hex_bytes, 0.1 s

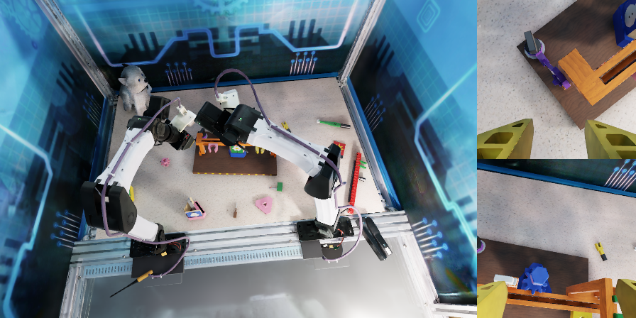R -17 685 511, 9 63 77, 96 -26 9, 75. L -212 800 509, 31 87 38, 77 1 -64, 34. Camera 982, -2 89 47, 100 2 0

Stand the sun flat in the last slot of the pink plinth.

81E86385A7D97D48042EA800800800800800800A07
